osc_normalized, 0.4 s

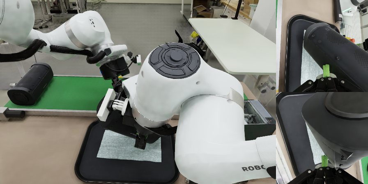R 303 -17 140, 37 12 -92, 91 -23 34, 0. L 422 32 142, -59 -39 -71, -76 -2 65, 0. Camera -51 -4 576, 79 -1 -62, 0 -100 1

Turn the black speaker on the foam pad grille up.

[-0.024, 0.064, -0.088, -0.393, -0.107, -0.209, 1.00, 0.003, -0.026, -0.097, -0.398, -0.101, -0.210, 1.00]
